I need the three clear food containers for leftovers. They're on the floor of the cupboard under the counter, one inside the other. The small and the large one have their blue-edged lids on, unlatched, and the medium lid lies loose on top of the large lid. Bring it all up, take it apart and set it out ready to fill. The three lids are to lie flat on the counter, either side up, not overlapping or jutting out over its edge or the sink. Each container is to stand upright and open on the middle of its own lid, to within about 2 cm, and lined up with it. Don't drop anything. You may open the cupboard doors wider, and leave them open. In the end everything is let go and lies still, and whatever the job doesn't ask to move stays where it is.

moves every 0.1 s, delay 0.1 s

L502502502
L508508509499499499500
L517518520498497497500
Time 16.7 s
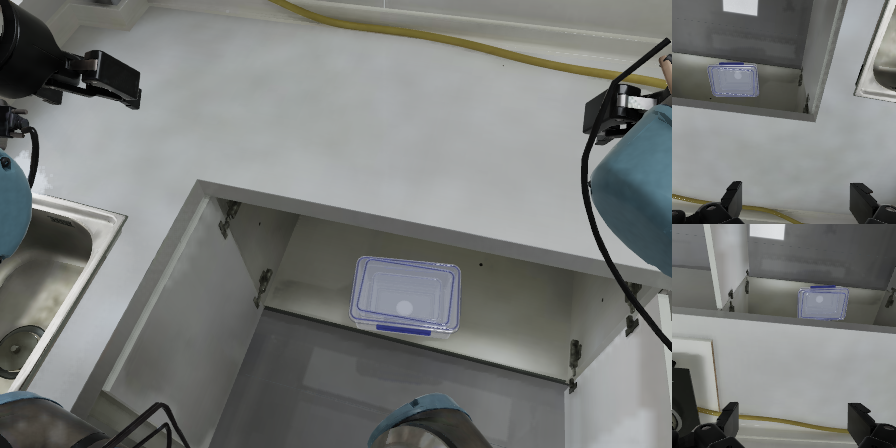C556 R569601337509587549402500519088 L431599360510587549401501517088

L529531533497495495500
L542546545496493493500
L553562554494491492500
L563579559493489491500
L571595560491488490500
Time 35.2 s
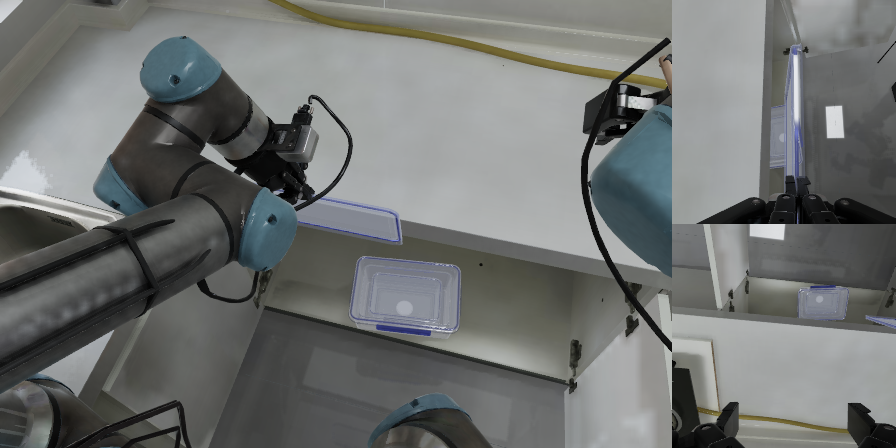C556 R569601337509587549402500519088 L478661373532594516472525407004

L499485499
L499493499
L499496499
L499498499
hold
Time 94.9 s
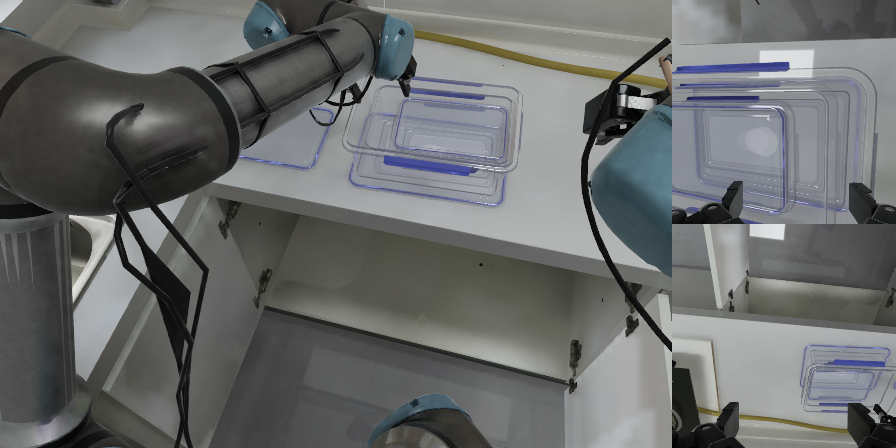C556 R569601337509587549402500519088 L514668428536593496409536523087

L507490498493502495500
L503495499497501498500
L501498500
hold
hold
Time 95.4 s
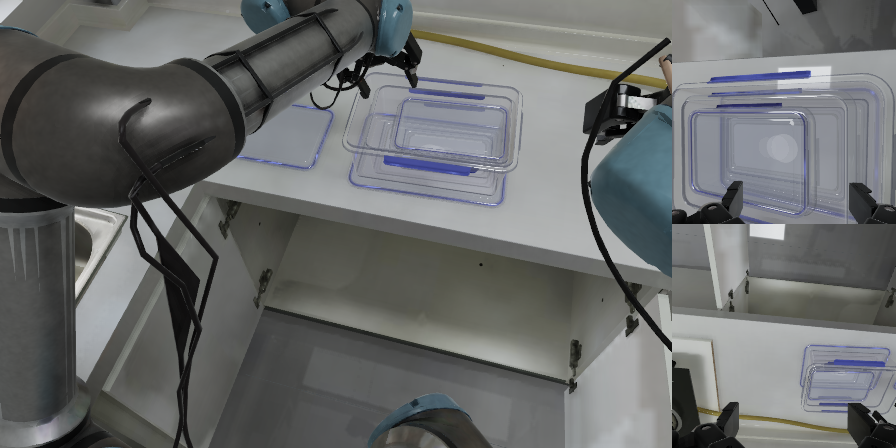C556 R569601337509587549402500519088 L515666427539592490411540522087

hold
L501506500500500500460
L503511500500499500460
L506517499500499500460
L507521498
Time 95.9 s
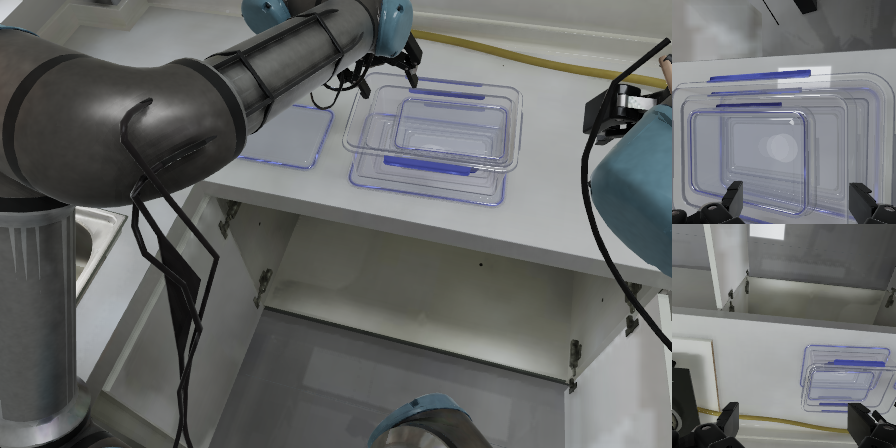C556 R569601337509587549402500519088 L516667428539591490411540522076

L508522498500498500470
L508522498500498500485
L506518498
L506516498
L506515498
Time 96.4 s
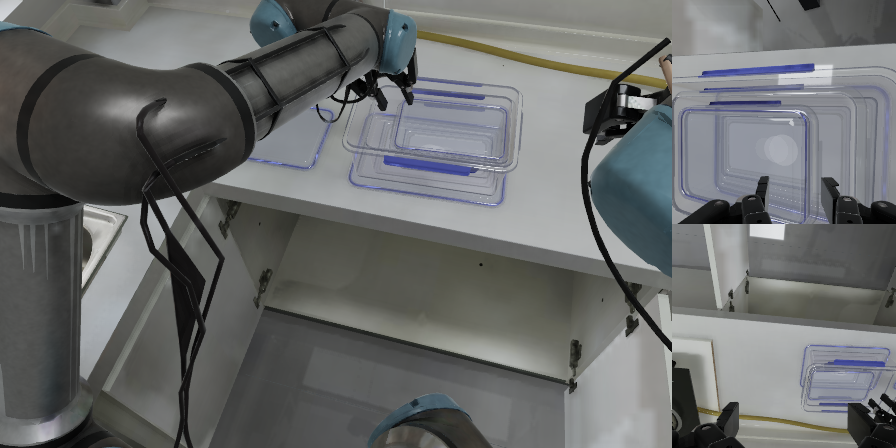C556 R569601337509587549402500519088 L518673427539591491411540521046

L506515498
L506514498
L505514498
L505513498
L505512498
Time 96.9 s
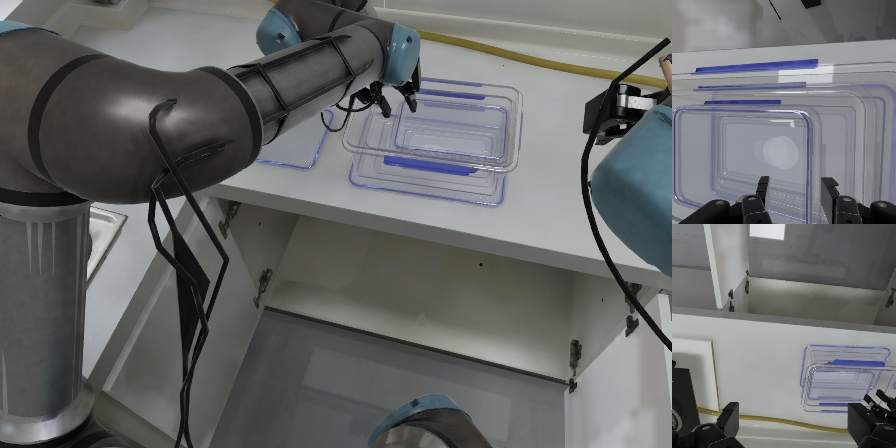C556 R569601337509587549402500519088 L520677427539591491411540520046

L504510499
L504509499
L503509499
L503508499
L503508499
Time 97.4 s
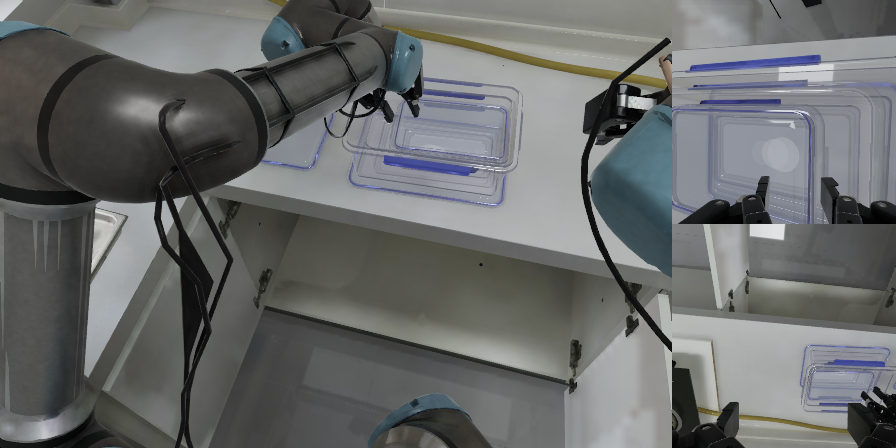C556 R569601337509587549402500519088 L521679427539591491411540520046

L503507499
L502506499
L502506499
L502505499
L502505499
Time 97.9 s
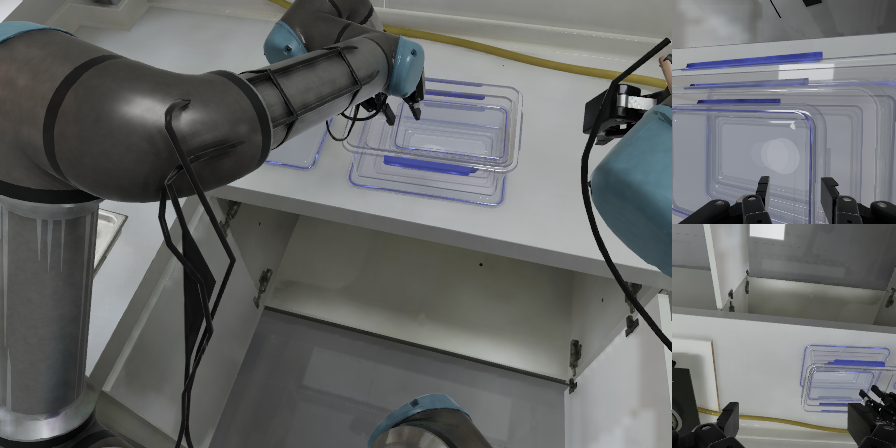C556 R569601337509587549402500519088 L521681426539591491411540520046

L502505499
L502505499
L502505499
L502505499
L502505499
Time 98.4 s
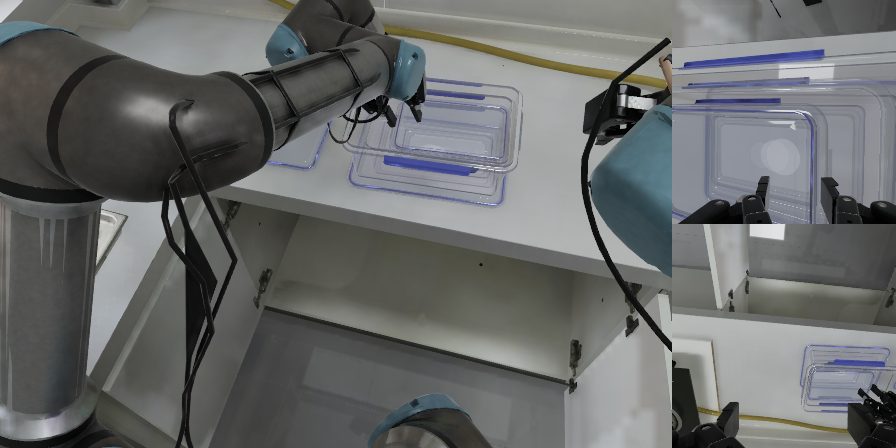C556 R569601337509587549402500519088 L522682426539591491411540520046

L502505499
L501505499
L501504499
L501503499
L500502499
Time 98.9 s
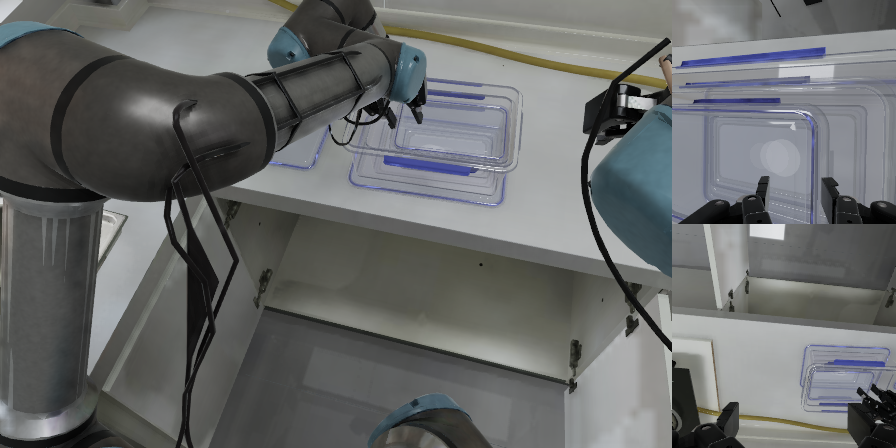C556 R569601337509587549402500519088 L522683426539591491411540520046

hold
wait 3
L501501499500500500460
L501501498500501500460
L501501498500501500460
hold
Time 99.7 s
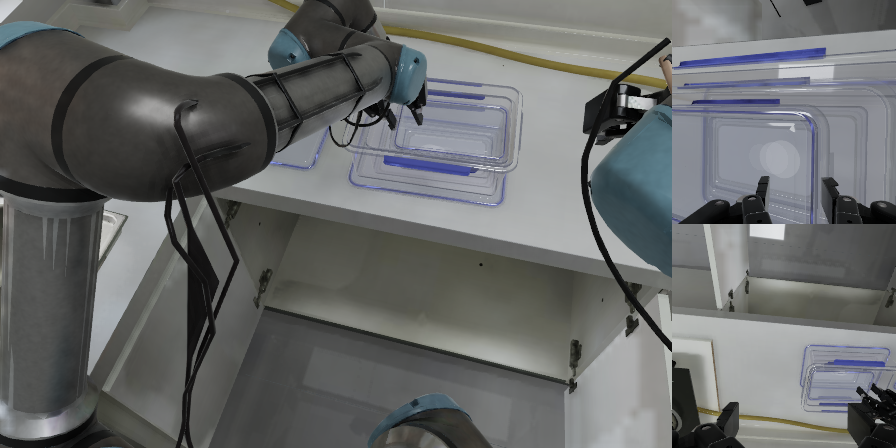C556 R569601337509587549402500519088 L523683426540591491411541520040

L500500498499500500460
L500500498499500500461
L500500499499500500461
L499500499
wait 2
L498493500499500499490
L496485500499500497490
L495475501497500490490
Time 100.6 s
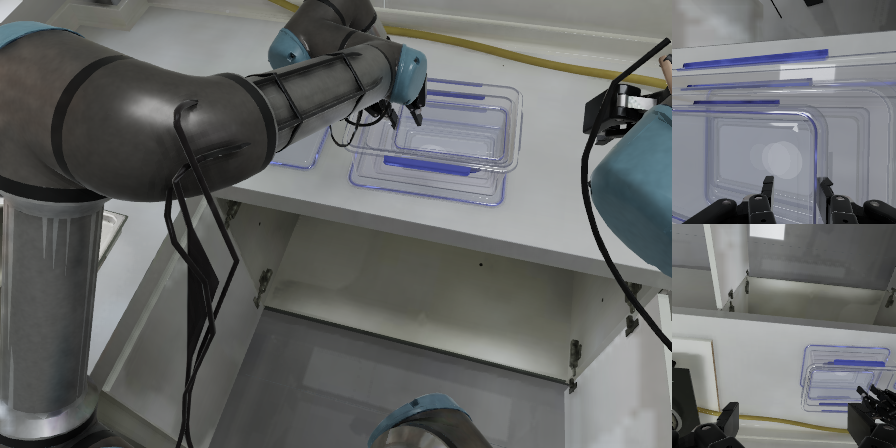C556 R569601337509587549402500519088 L523683425540591490411541520038

L494467502497500484490
L495460502496500479464
L496455502496500476469
L496447501496500478475
L497440501496500481480
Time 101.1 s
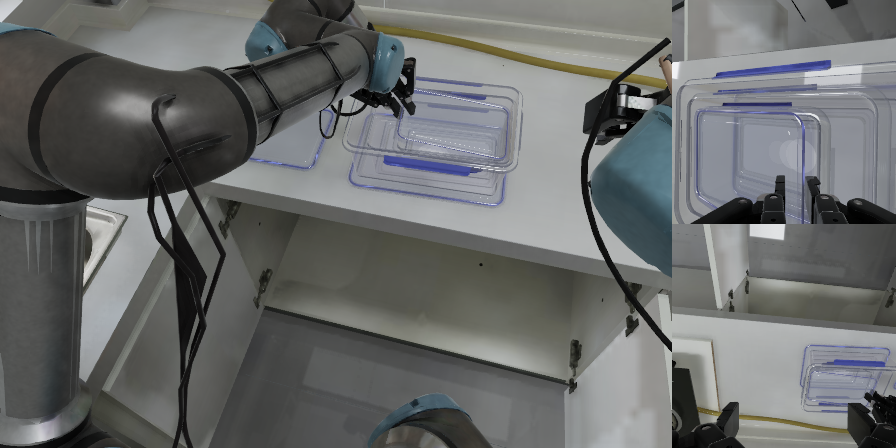C556 R569601337509587549402500519088 L522673426556582486420558518016

L494431502497498486484
L493423502498496490486
L490418503499494493488
L487415503500493495490
L480416505500490496492
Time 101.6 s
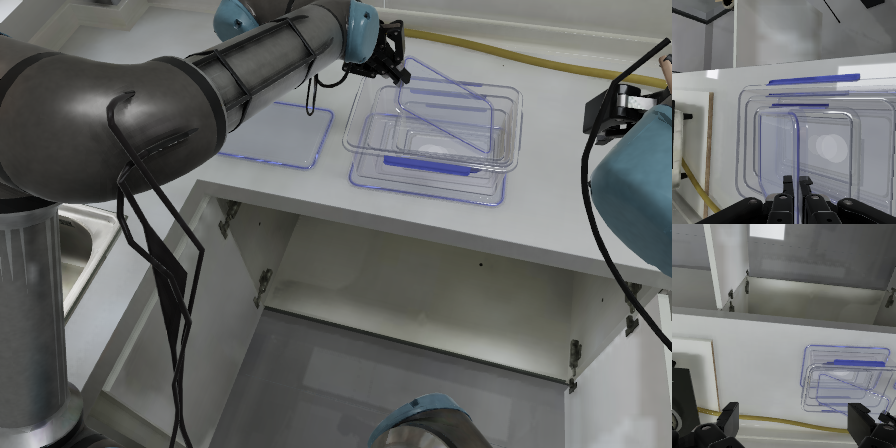C556 R569601337509587549402500519088 L520655426565574485427567514007

L473418506501487496494
L463424508501483496495
L454430509502480496495
L446435510502477496495
L440440511503475496495
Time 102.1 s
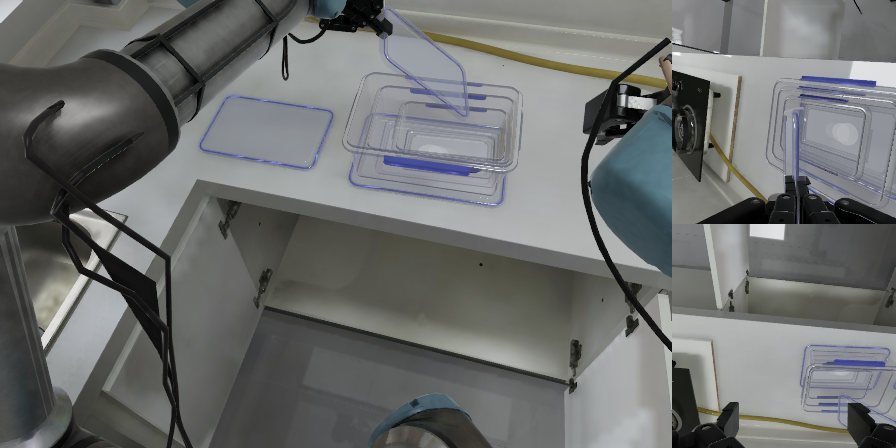C556 R569601337509587549402500519088 L512632428570572496429570504004

L452455509502480497495
L466469506502486498495
L480482503501492499495
L490490501501496499496
L495494501
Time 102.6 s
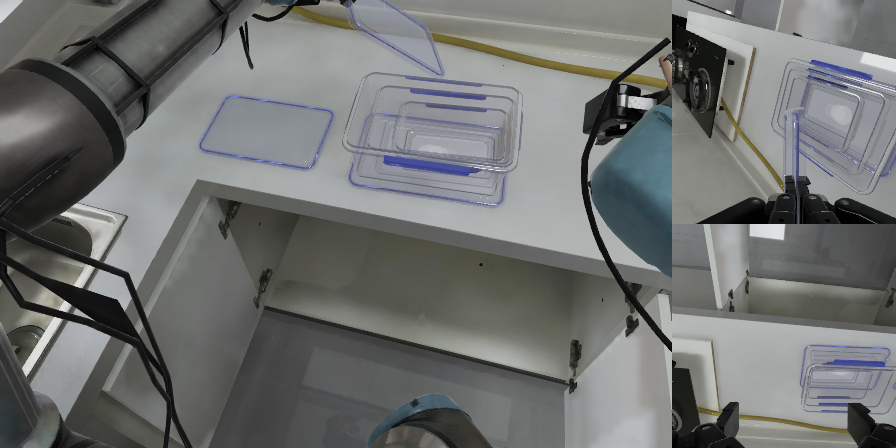C556 R569601337509587549402500519088 L499620431571570510431572492004

L497496500
L498497500
L498497500
L499497500
L499497500
L499497500
L499497500
L499497500
L499498500
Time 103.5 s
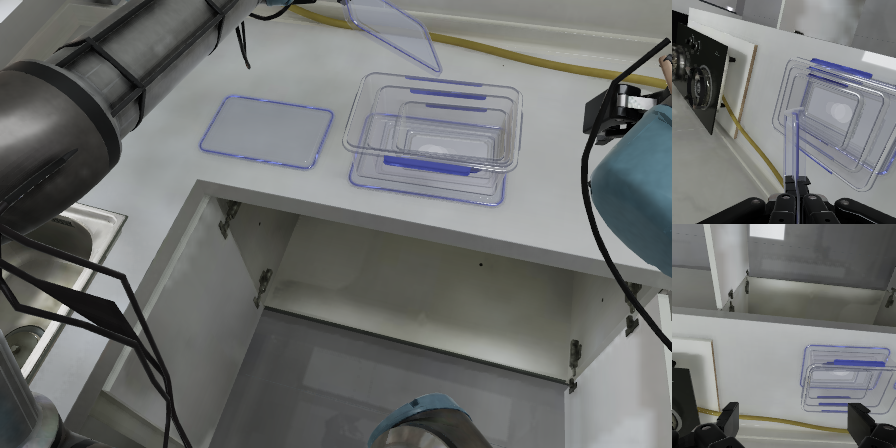C556 R569601337509587549402500519088 L498619431571569511431572492004

hold
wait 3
L497502503500499501496
L488509510500496501496
L472519522500491501496
L453533535500484500496
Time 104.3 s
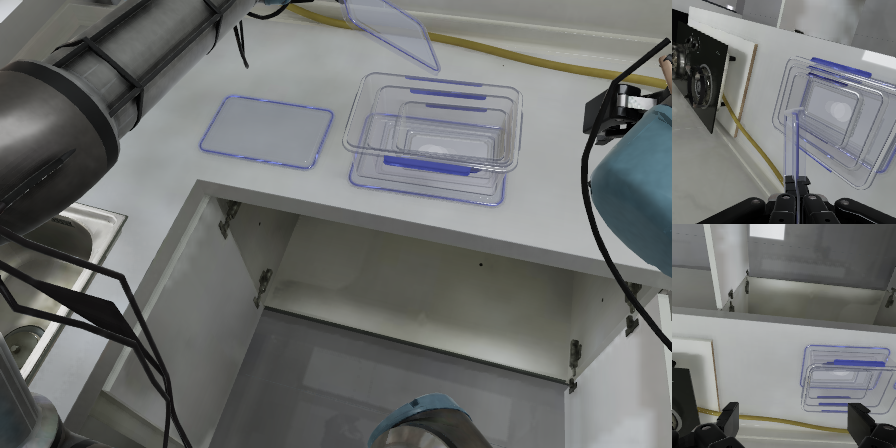C556 R569601337509587549402500519088 L496619432571569513431572491004

L432548547500478500496
L411559555501472499496
L391568558502467499496
L410555545501473499496
L397559542502470498496
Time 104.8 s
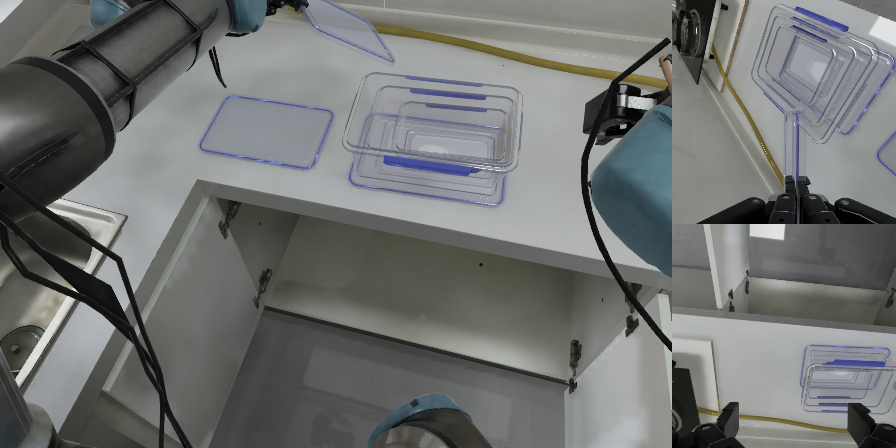C556 R569601337509587549402500519088 L473634448566569531436573475004

L385562537502467497496
L406550527502473498496
L390555523502469497496
L379557516503467496496
L402546511502473496496
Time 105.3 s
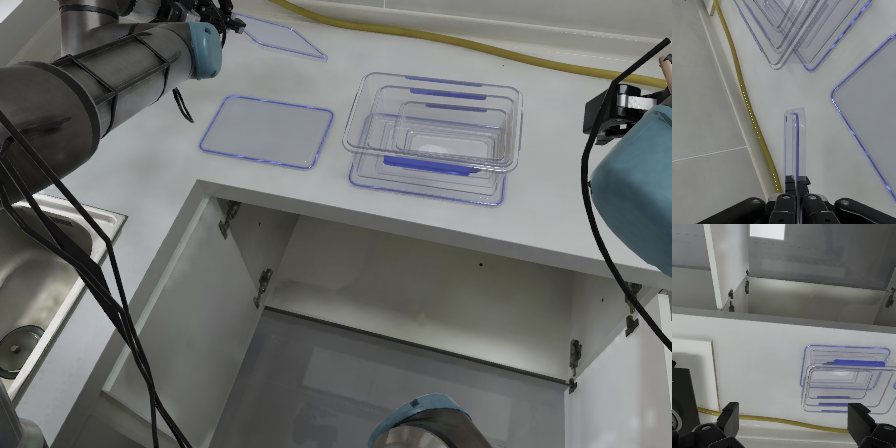C556 R569601337509587549402500519088 L442649458555566552448575459004

L391549505503470495496
L386549497504469495496
L379549490505467494496
L405539489504474495496
L409536485504475495496
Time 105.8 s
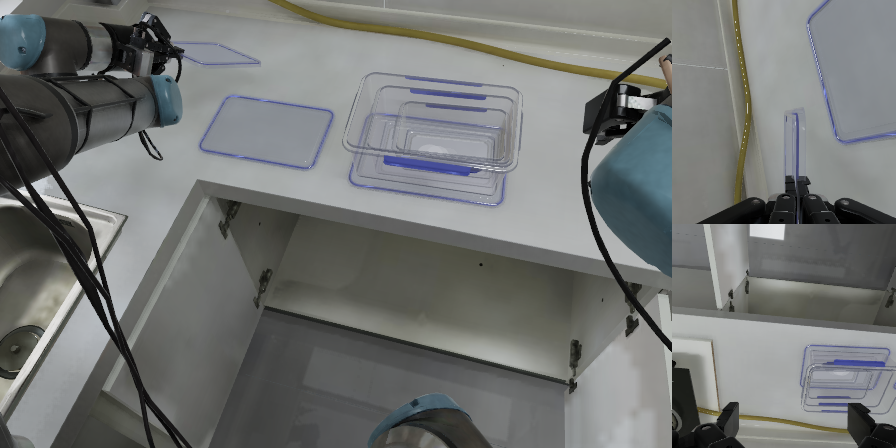C556 R569601337509587549402500519088 L408663459538561570468579448004

L419531482504478495496
L427528481504480496496
L442522483503484497496
L461516488502489498496
L477511492501494499496
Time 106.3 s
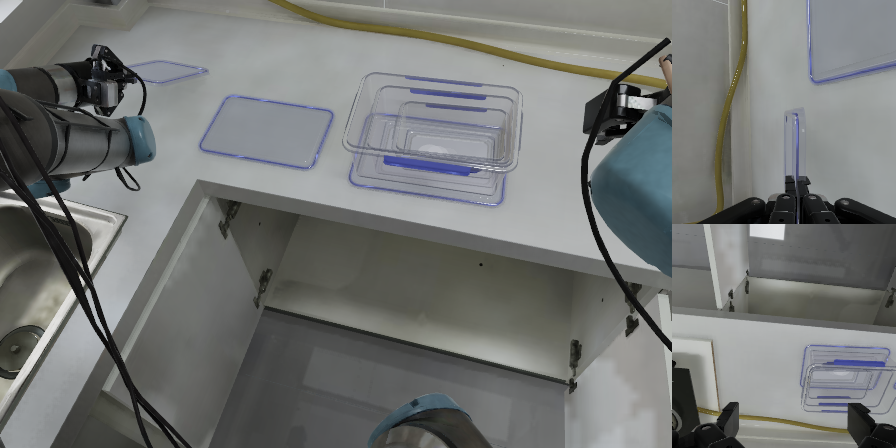C556 R569601337509587549402500519088 L388670455527557578481582447004

L488507495500497499496
L495505497
L498504498
L499504499
L500504499
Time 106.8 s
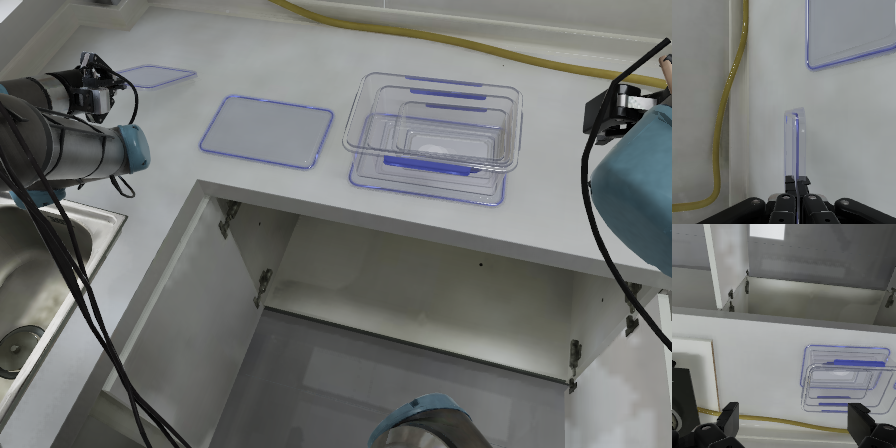C556 R569601337509587549402500519088 L384672453524556579484583447004

L500504500
L500504500
L500504500
L500503500
L500503500
L500502500
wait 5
L500506498
L499511496
L499517494
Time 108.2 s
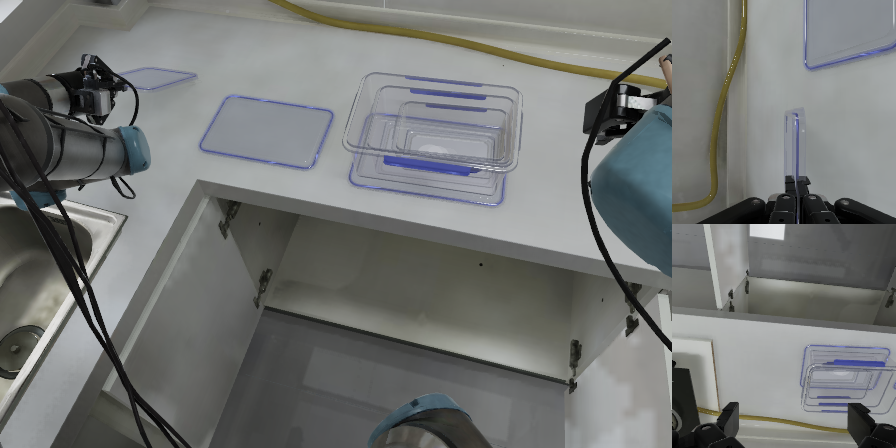C556 R569601337509587549402500519088 L384673453524556579484583446004

L498521493
L498523492
L498524492
L499520493
L499520493
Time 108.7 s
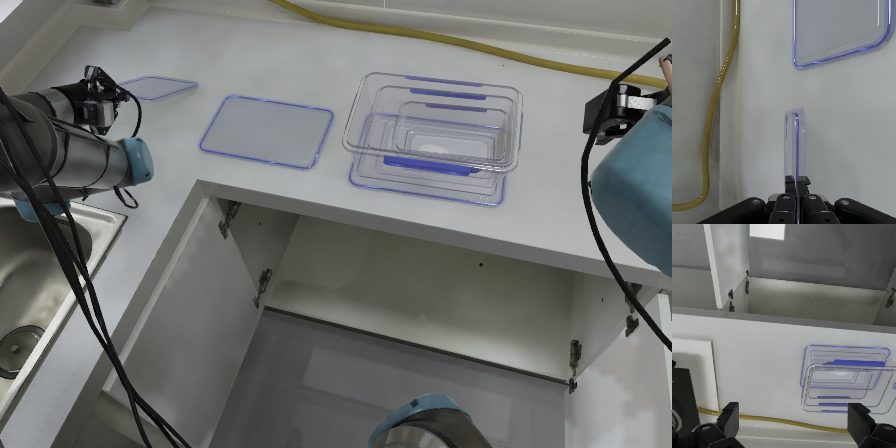C556 R569601337509587549402500519088 L383679452524556579484583447004

L498521492
L498523491
L498525490
L498524490
L498524491
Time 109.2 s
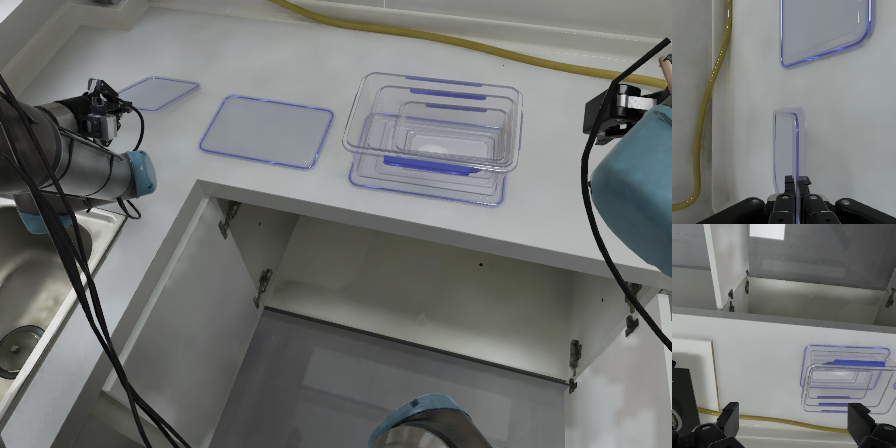C556 R569601337509587549402500519088 L383684449524556580484583447006

L498522491
L499517493
L499516494
L499515495
L499515496
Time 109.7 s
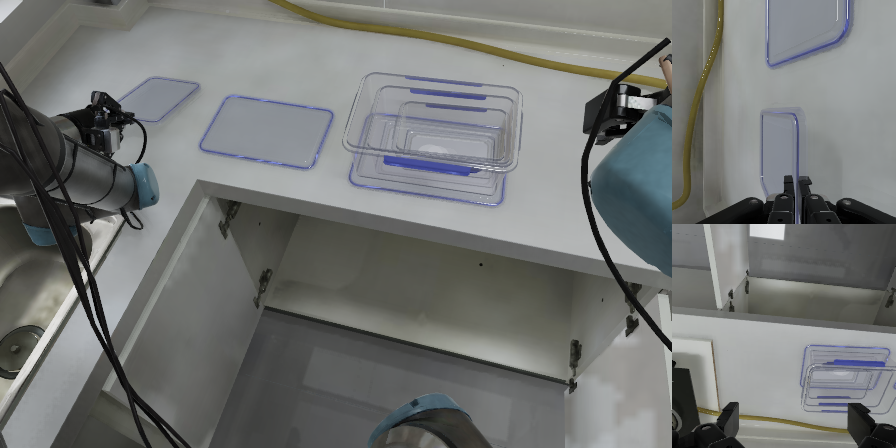C556 R569601337509587549402500519088 L382689448524556580484583447007

L499515496
L499514496
L499513496
L500512497
L500512497
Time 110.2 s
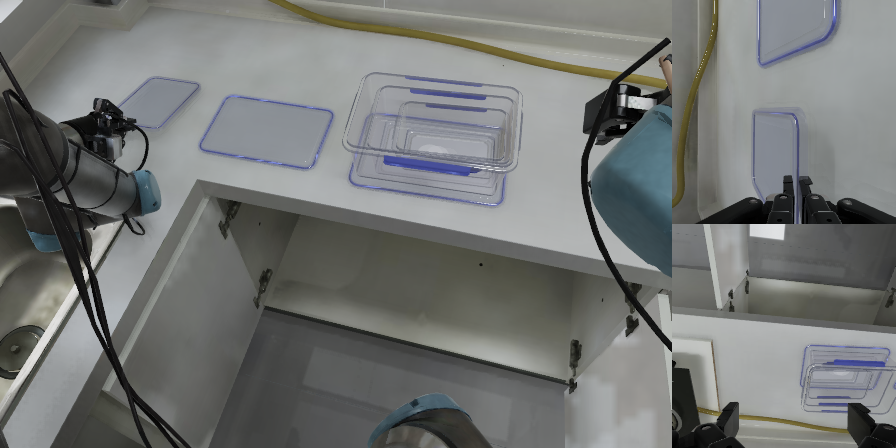C556 R569601337509587549402500519088 L382693447524556580484583447008

L500511497
L500510497
L500509497
L500508497
L500508497
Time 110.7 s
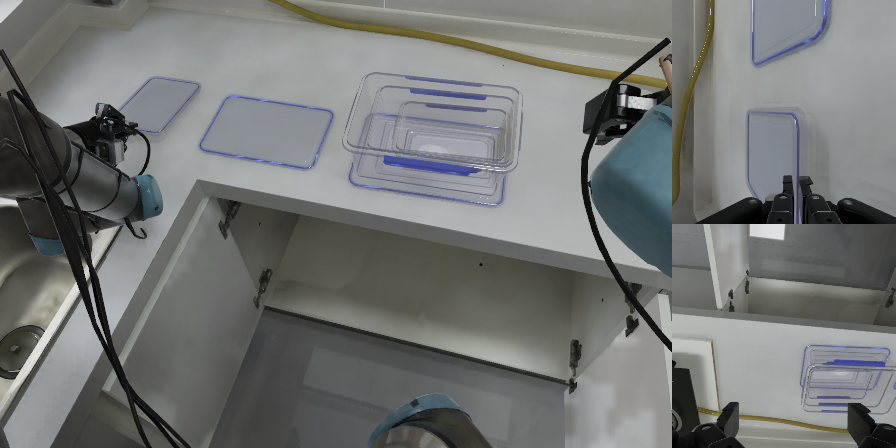C556 R569601337509587549402500519088 L382695446524556580484583447008

L500507498
L500507498
L500507498
L500507498
L500506498
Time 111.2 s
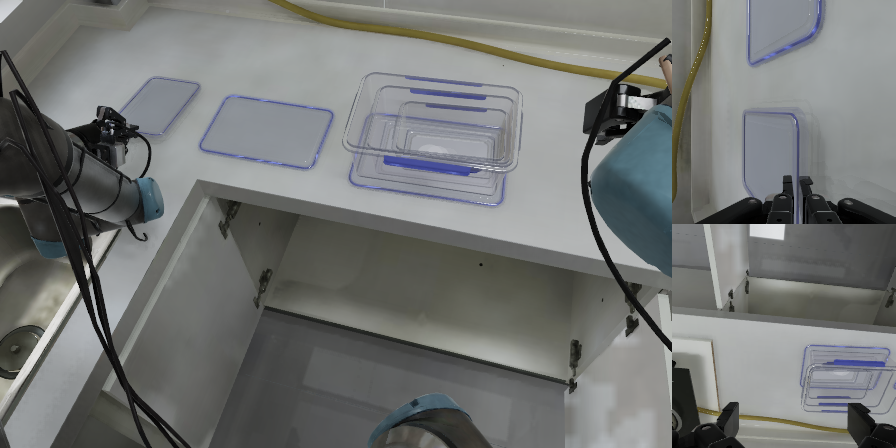C556 R569601337509587549402500519088 L382697446524556580484583447008

L500506498
L500506498
L500506498
L499506498
L499506498
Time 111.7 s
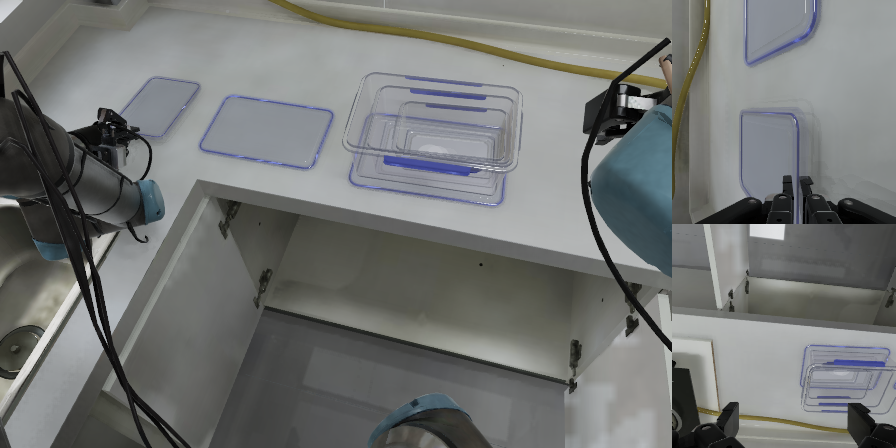C556 R569601337509587549402500519088 L382698446524556580484583447009

L500505498
L500504498
L500503498
L500503498
L500503499
L500502499
hold
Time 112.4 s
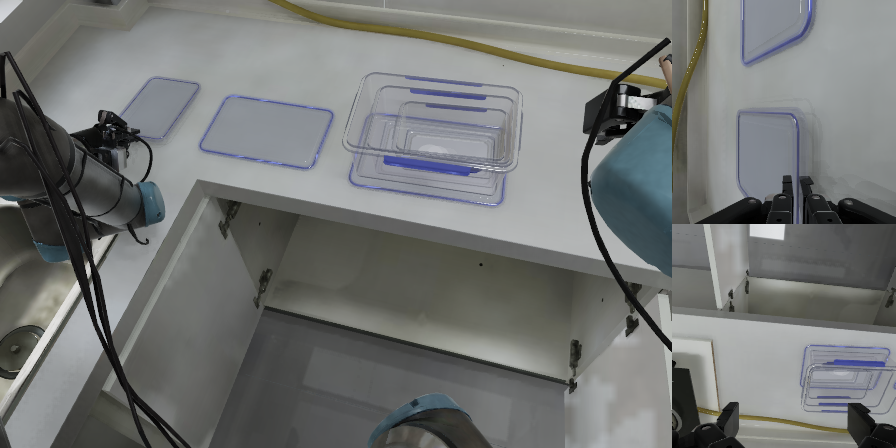C556 R569601337509587549402500519088 L382699445524556579484583447009

hold
hold
L499497495500500500517
L497494490500500500517
L495486482500500500517
L493478475500500500517
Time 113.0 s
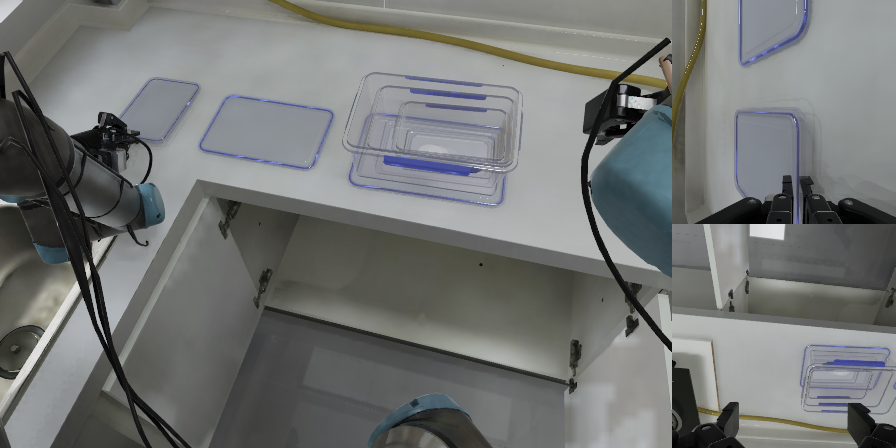C556 R569601337509587549402500519088 L381699444524556579484583446014

L496460475493500502512
L500445476487500504500
L504433479480500506500
L500500500500500500500
L500500500500500500500
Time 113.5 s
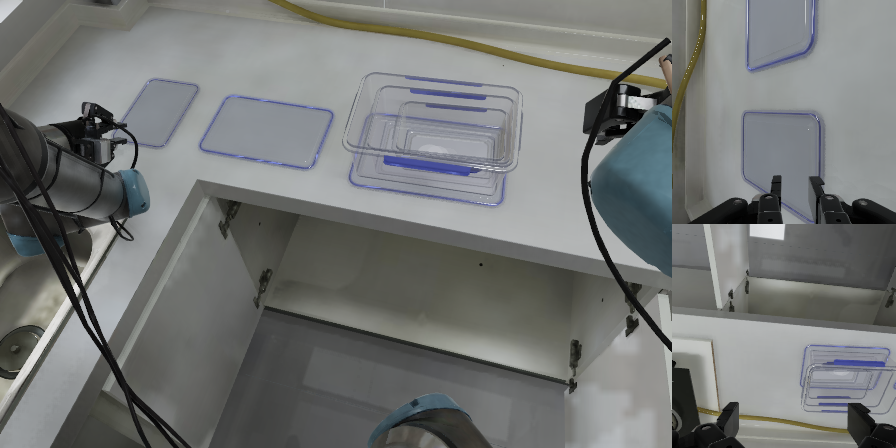C556 R569601337509587549402500519088 L380688438522564574482577439026

L499514503505500499500
L499513503505500499500
L499507502503500499500
L499503501
hold
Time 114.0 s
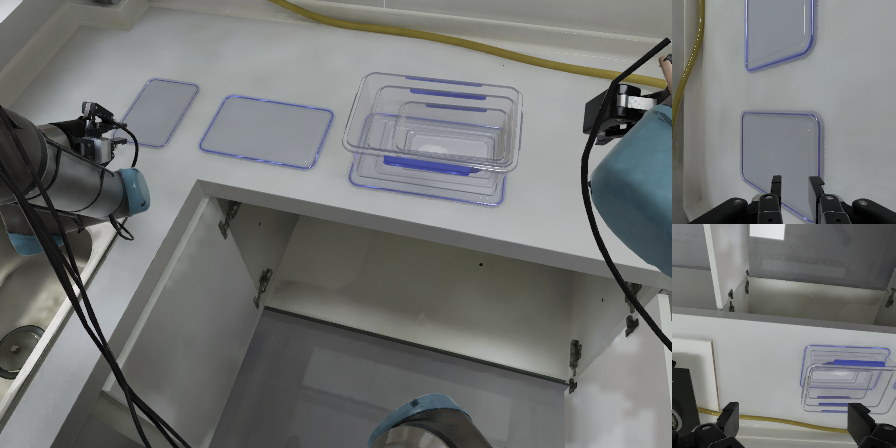C556 R569601337509587549402500519088 L380690438523563575482578440026

hold
L501485498497500501500
L503471495493500502500
L505457492490500504500
L507449490487500505500
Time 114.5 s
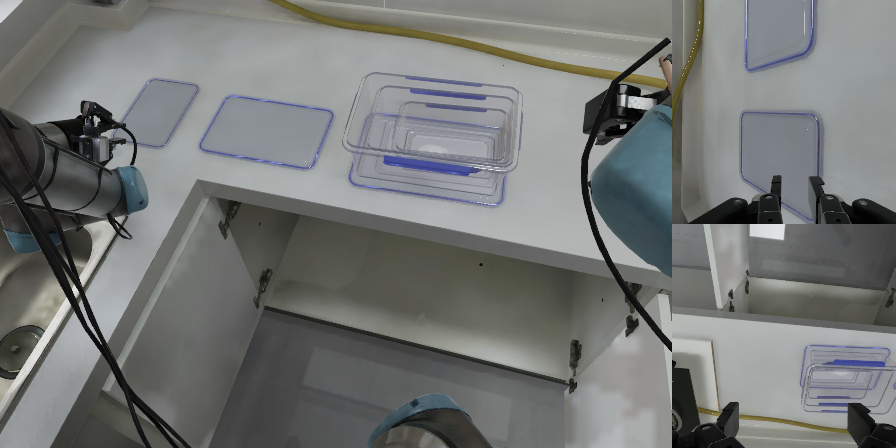C556 R569601337509587549402500519088 L380688437522564573482576438026

L508439487483500506500
L509431485479501507500
L507443489483501505500
L506458491488501504500
L504474494493500502500
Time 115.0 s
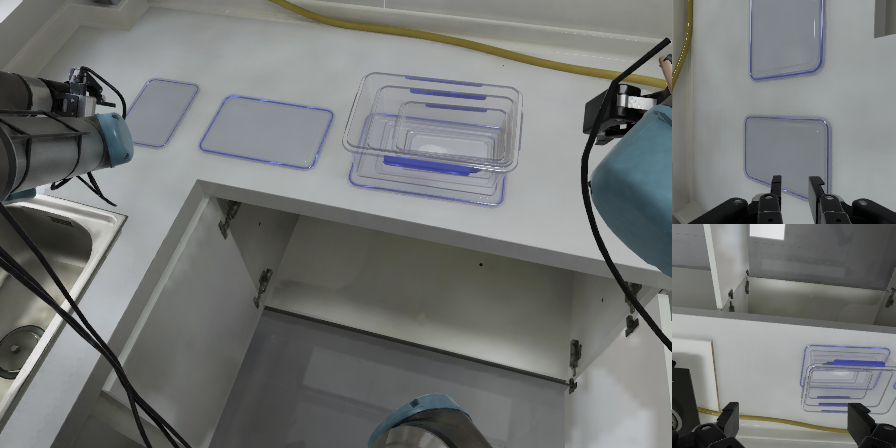C556 R569601337509587549402500519088 L382670434518578559478562425026

L503486497497500501500
L502492499
L501495500
L501496501
L501496501
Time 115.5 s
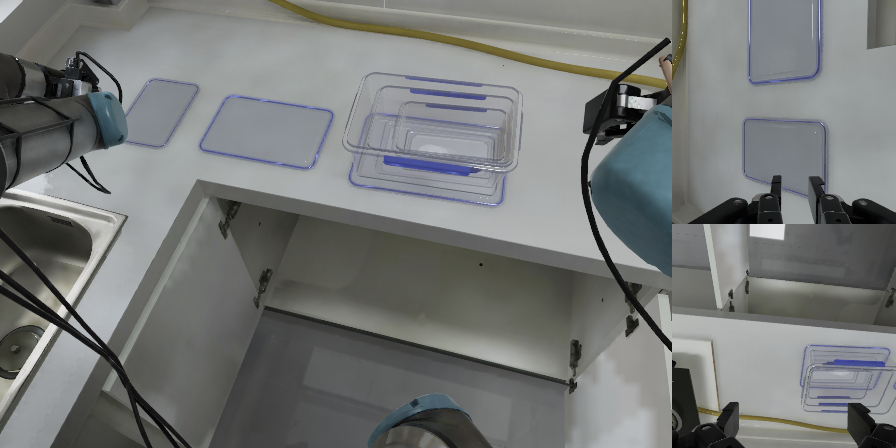C556 R569601337509587549402500519088 L382667433517580557477560423026

L501496501
L501497501
hold
hold
hold
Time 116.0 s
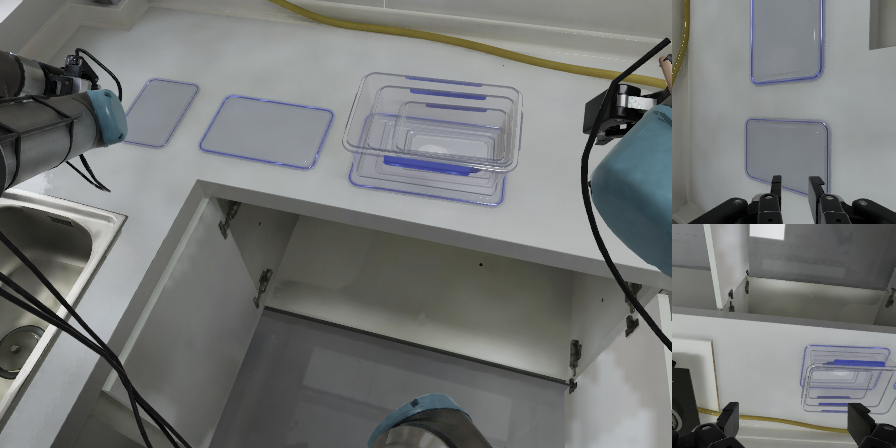C556 R569601337509587549402500519088 L383666433517580557477560423026

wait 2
L508502504499503501500
L531505514497510504500
L568508528493521507500
L612512540490535512500
L600511535491531510500
L635512536490541513500
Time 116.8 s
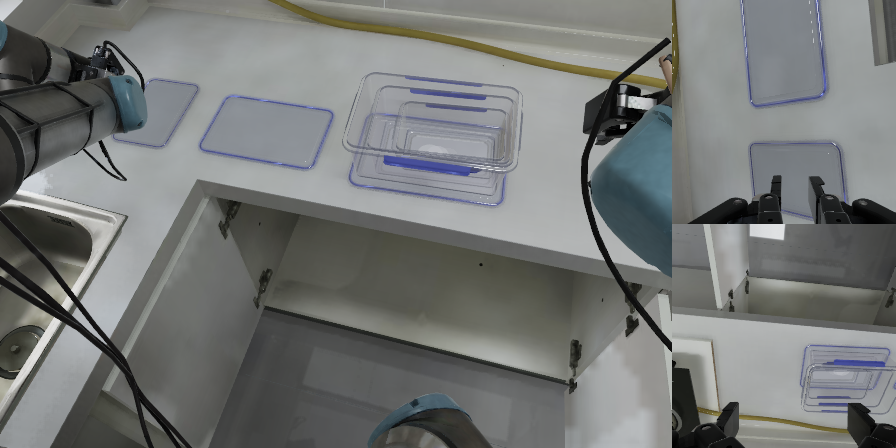C556 R569601337509587549402500519088 L400668440522584549459554426026

L604509524492531510500
L640510521490542513500
L610508513493533510500
L647509506491545514500
L615507501493535511500
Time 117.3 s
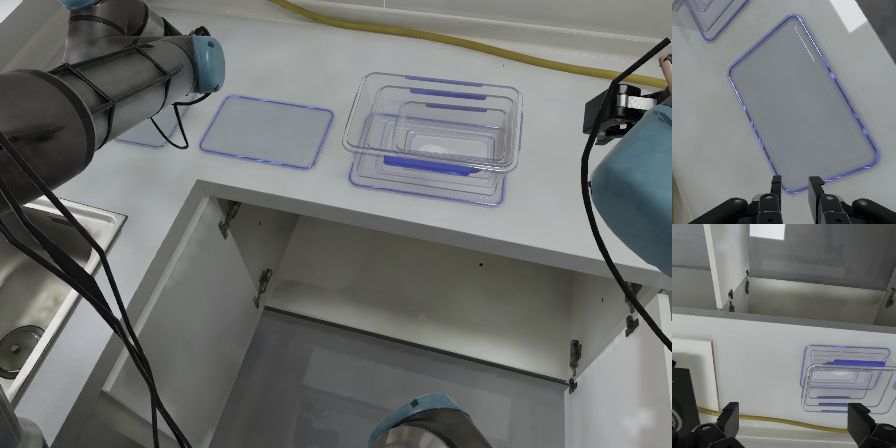C556 R569601337509587549402500519088 L433670446527590534431542442026

L649507490491546513500
L615505489493535510500
L642505475492545512500
L608504478494534509500
L627503465493541511500
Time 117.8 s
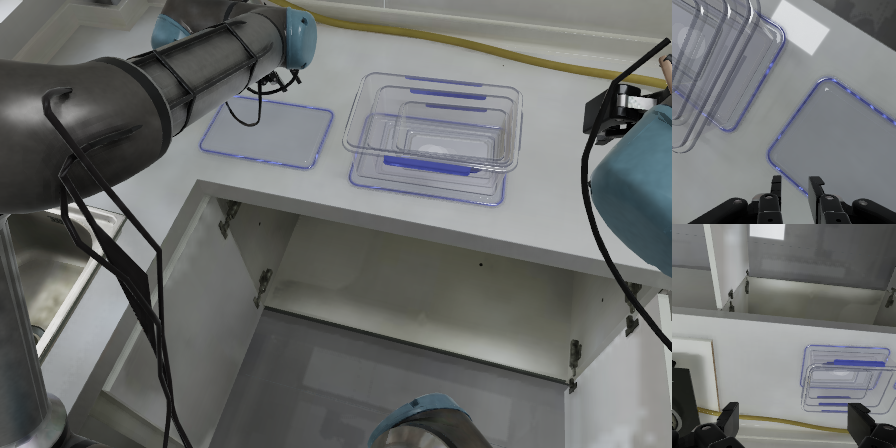C556 R569601337509587549402500519088 L476671443525596514407528477026

L632502455493544512500
L605501461495536510500
L598500458495534509500
L574500465496527507500
L551501474497518505500
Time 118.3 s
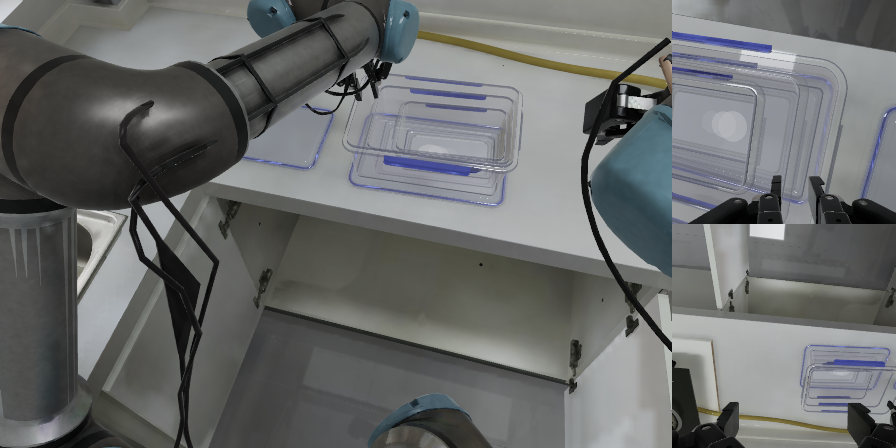C556 R569601337509587549402500519088 L509671431518598500402518513026

L532501483498512503500
L517502491499506502500
L508502496499503501500
L504502498
L501502499
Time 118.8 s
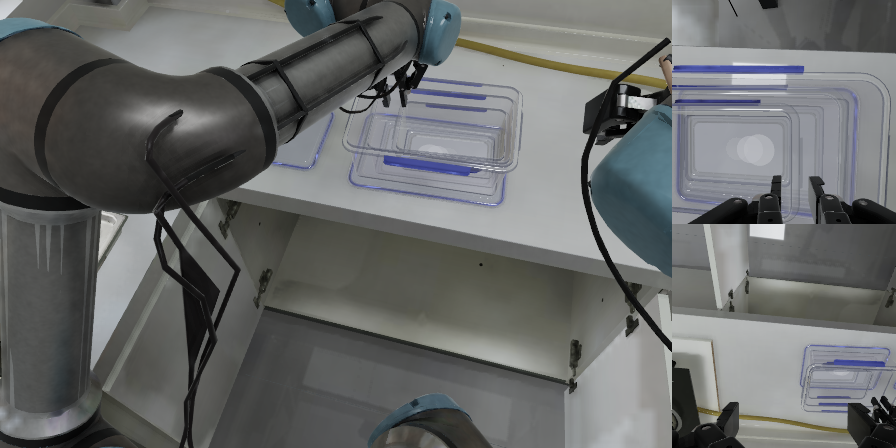C556 R569601337509587549402500519088 L517671427515599497404515522026

L500502499
L500502500
hold
hold
hold
L500502500
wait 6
L501506499
L501512499
L502517499500501499500
